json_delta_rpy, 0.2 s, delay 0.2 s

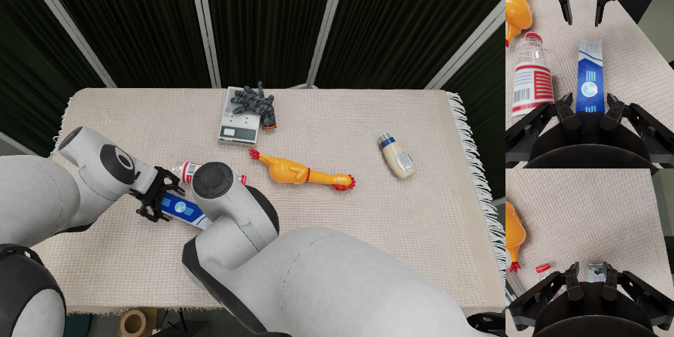R 402 54 80, 1 -1 -100, -93 37 -2, 50. L 445 219 39, -19 -48 -86, -94 35 1, 71. Camera 239 -12 849, 38 1 -93, 4 -100 0

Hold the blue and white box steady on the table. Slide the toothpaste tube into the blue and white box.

{"right": {"position": {"x": -0.2, "y": -0.1, "z": 5.9}, "rotation": {"roll": -0.3, "pitch": -0.2, "yaw": 0.1}, "grip": 1.00}, "left": {"position": {"x": 5.6, "y": 14.9, "z": 27.8}, "rotation": {"roll": 0.1, "pitch": -0.1, "yaw": 0.1}}}
